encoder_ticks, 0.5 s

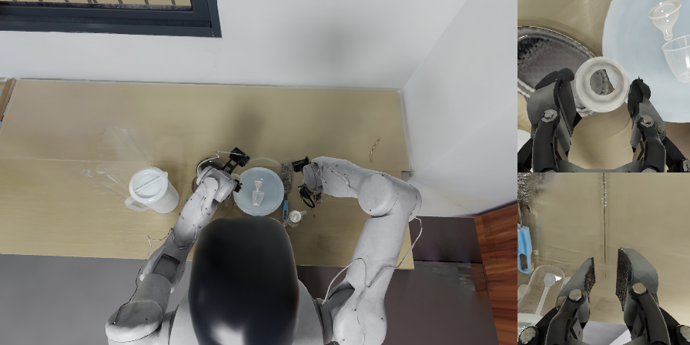R joints 31 -67 -72 -90 56 13 33, 411 -262 57, 0 0 -100, 20 -98 0, 20. L joints 52 -87 -55 -88 73 -5 -88, 479 38 110, 34 -17 -92, -64 -76 -10, 49. Camera 79 -35 1273, 34 -2 -94, -8 -100 0
2401,1285,1227,1023,2680,2191,2424,20,2636,1061,1418,1045,2878,1989,1052,49

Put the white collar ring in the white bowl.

2401,1285,1227,1023,2680,2191,2424,19,2538,1115,1632,1076,2740,1852,1091,7
